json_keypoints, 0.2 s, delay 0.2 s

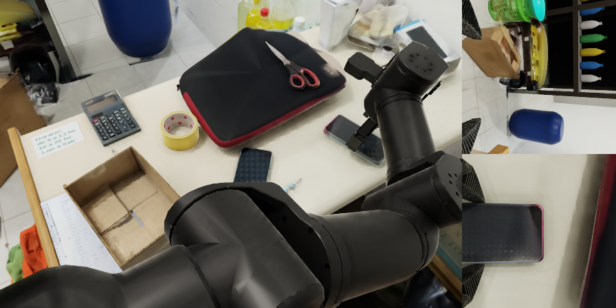R 268 -738 5, 20 6 -98, 27 -96 -1, 76. L 594 234 95, 95 -15 -27, -15 -99 0, 95. Camera -89 -157 723, 53 -31 -79, -51 -86 0
{"right": {"points": [244.8, -745.6, 122.3, 255.4, -691.7, 5.2, 281.0, -784.7, 4.4]}, "left": {"points": [479.9, 251.3, 128.0, 585.2, 177.0, 95.5, 602.8, 290.2, 95.3]}}

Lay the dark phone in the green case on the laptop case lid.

{"right": {"points": [246.0, -747.5, 128.4, 262.5, -714.6, 11.0, 277.1, -767.4, 11.0]}}
